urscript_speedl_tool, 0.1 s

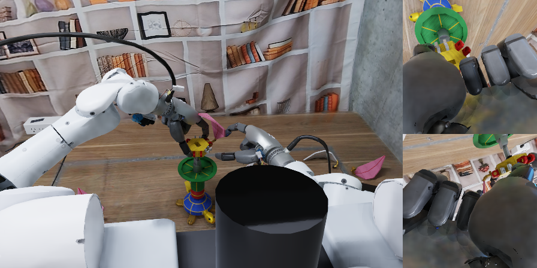R 59 547 683, -74 59 33, -31 14 -94, 66, tips -40 -136 230, -38 -213 230, -7 -148 128, 12 -151 122, 32 -151 116. L -23 563 708, 4 100 -4, 41 2 91, 59, tips -48 136 234, -50 208 233, -12 147 136, 10 150 133, 29 151 125. Camera 813, 0 59 81, 100 0 0

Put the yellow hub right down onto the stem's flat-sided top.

speedl(in_tool([0.002, 0.005, 0.003, -0.01, 0.04, 0.02]), a=5) # right
rq_move(79) # right
set_thumb([0.000, 0.000, 0.000]) # right
set_index([0.000, 0.000, 0.000]) # right
set_middle([0.000, 0.000, 0.000]) # right
set_ring([0.000, 0.000, 0.000]) # right
set_little([0.000, 0.000, 0.000]) # right
speedl(in_tool([-0.004, -0.009, -0.063, -0.02, -0.02, 0.03]), a=5) # left
rq_move(211) # left
set_thumb([0.000, 0.000, 0.000]) # left
set_index([0.000, 0.000, 0.000]) # left
set_middle([0.000, 0.000, 0.000]) # left
set_ring([0.000, 0.000, 0.000]) # left
set_little([0.000, 0.000, 0.000]) # left
